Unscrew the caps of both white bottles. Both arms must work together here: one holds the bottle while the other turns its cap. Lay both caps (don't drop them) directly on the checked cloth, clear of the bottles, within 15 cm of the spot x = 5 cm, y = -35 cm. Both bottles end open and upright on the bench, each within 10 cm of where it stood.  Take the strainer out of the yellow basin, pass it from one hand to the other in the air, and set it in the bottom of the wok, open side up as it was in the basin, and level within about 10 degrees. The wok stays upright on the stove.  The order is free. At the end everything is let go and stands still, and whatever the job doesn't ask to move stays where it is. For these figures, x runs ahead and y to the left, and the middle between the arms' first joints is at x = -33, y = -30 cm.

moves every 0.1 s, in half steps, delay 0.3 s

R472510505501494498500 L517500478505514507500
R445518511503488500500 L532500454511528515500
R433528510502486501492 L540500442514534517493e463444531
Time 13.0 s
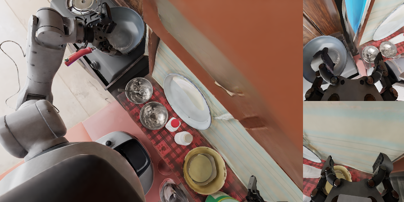C576 R606644216560527576579498439121e508667134 L467639356580556520525498403121e381648289

R433526510503486500492 L540500442514532517493e458432533
R433528510504486501491 L535508441513532519492
R434528509502488501495 L537506442511534518500
R434528509502488501494 L538504443512532516495e486432546
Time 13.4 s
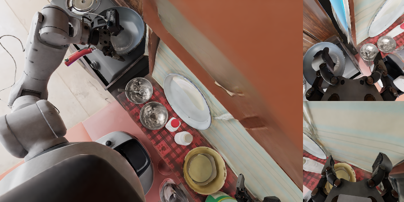C576 R593648219552524582585498447115e499667132 L474639346577563509504508400115e378641294

R433528513503486500500 L540502445515532516500e489424549
R436532513503486500494 L537510442513532519494
R437532514503486503500 L537508442511530518500
R439534516503486503494 L538506441512530516494
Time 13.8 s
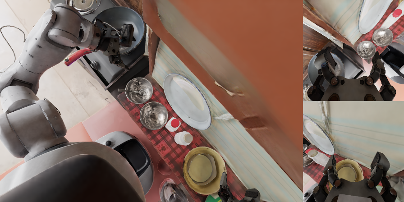C576 R580653221544522587590498455107e488665130 L482639335570571498480517403108e376628303

R442534518503486500500 L538506443514530515500
R443538520502488501494 L537506445514530515495
R446540519503488503495 L537506445511528515500
R448540524503486503494e490480475 L536508446512528516495
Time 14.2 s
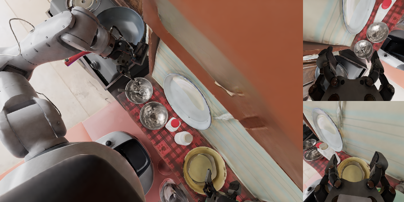C576 R568658224534520592594498465101e480662128 L491640323560579490458521412101e380611313

R451542523503486503500e502480467 L535510448512528516500
R449548525500484500494 L535512448512526516494
R454548526502486501495 L533516447512526516500
R457546529504486501494e518492479 L536512446512526516494
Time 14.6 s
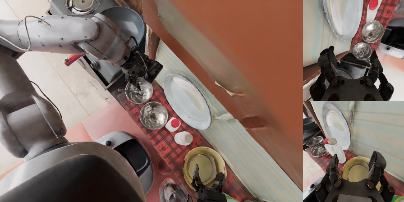C576 R558666229526517595597499474094e476660127 L499641311550585486438523425095e390587321

R458548530503486500500e531492474 L537512448511526515500
R466544521499488502500 L539512446509526514495e599446496
R478528516499492502500 L538514443509526514500
R485520514501494498500e526498485 L540512442509526514494
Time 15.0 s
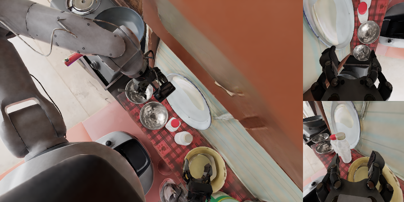C576 R549675235516515597599499484087e478659124 L507643300538591485424521439088e408566322

R485518514e531496482 L538512443511524512500
R485522511500494500500 L538514443509524511494
R487520512500492500500 L540514442508524512500
R490518512500494500495 L541514443508524512495
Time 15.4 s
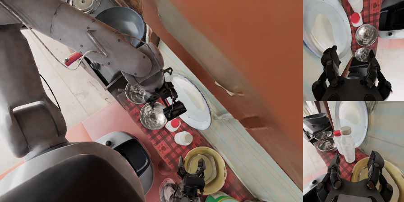C576 R546680237513515598599499487087e482658122 L515646289526596486412518455082e429557319

R491516511500496500495 L541514443509524511500
R491514511e522500493 L538516443509522511494
R492512509500496500500e523498491 L538516443509522511500
R491512508 L541516443509520511494
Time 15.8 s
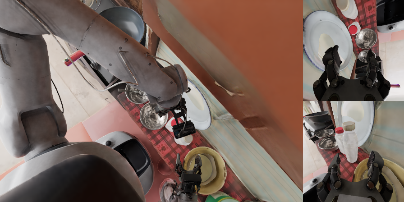C576 R544683239509514599600499491083e485659121 L523648277516598489405512472076e447554311

R493512508501496498500 L541518443509520511500
R493510508 L537516448508520509495e569524460
R496508505 L531514455505516507500e554526468
R497504503e512498495 L526512461502512507500
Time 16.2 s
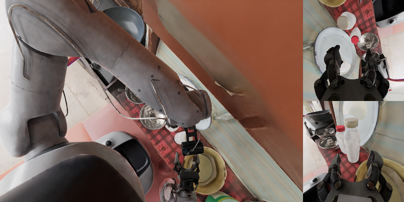C576 R542685241507514599600499493083e488659121 L531652266507600494401506487068e463554302

Re514496493 L514508478502506504500
R496502502 L513506482502504501500
L513506482503506503500
L511506481502506504500
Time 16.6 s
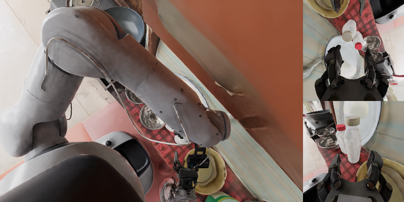C576 R542687242507514599600498493083e489659121 L536654259502600497400501496066e473558296

L510504485500504503500
L508504488502504501500
R500502500 L508504488
L506504490502504501500
